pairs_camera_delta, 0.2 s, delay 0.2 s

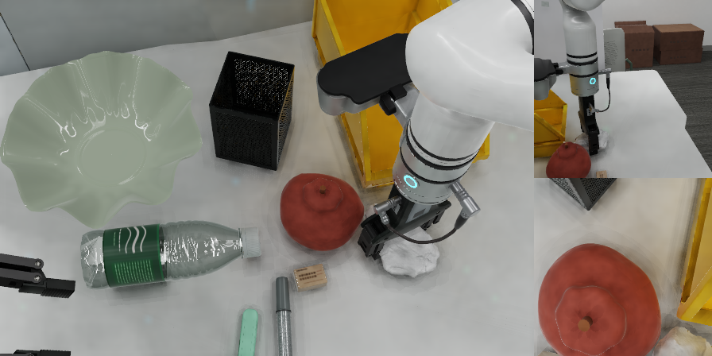R 136 61 697, 0 46 89, 89 -40 21, 45. L -149 99 458, 87 18 46, 7 88 -47, 38. Camera 666, 0 -47 -88

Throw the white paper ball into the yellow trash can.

R: position x=+8 y=-30 z=-51 rotation rx=+3.4 ry=-2.1 rz=-3.2 grip=-45 | L: position x=+0 y=+0 z=+0 rotation rx=+0.1 ry=+0.0 rz=+0.1 grip=-1
